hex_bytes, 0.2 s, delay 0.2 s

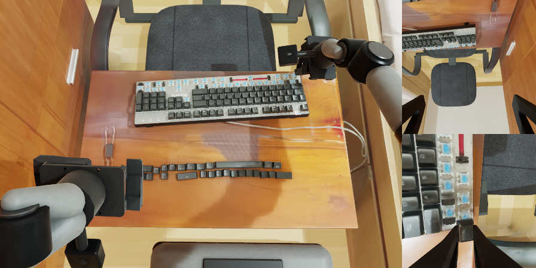R 248 788 459, -26 95 18, -6 -20 98, 15. L -149 502 132, 0 82 57, -100 -2 4, 89. Camera 852, -1 94 34, 100 1 0

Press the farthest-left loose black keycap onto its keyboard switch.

80381F817800800800E8B80080080080080080001D
